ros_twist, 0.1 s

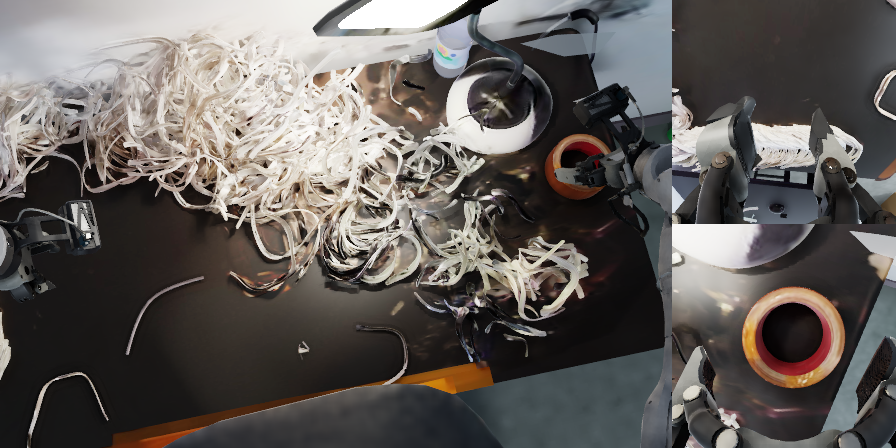R 477 -492 75, 52 15 -84, 28 -96 0, 121. L 451 350 130, 6 -4 -100, -99 -10 -6, 40. Camera 191 -24 1044, 26 -5 -97, -20 -98 0

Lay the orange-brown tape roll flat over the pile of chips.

right_twist: {linear: {x: 0.004, y: -0.015, z: -0.111}, angular: {x: -0.01, y: 0.15, z: -0.02}}
right_gripper: {position: 0.121}
left_twist: {linear: {x: 0.000, y: 0.000, z: 0.000}, angular: {x: 0.00, y: 0.00, z: 0.00}}
left_gripper: {position: 0.040}
